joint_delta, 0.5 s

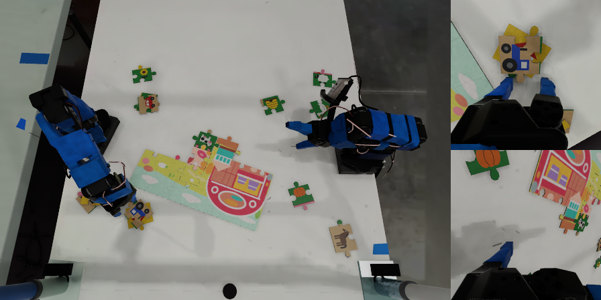R joints 2 -101 88 68 5, -4 -168 58, -2 58 -82, -7 81 58, 114. L joints 44 10 22 58 -69, -170 207 22, 0 0 -100, -78 63 0, 32. Camera -262 -18 636, 37 2 -93, 8 -100 1

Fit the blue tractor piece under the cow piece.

R500500500500500501 L503517519463493488
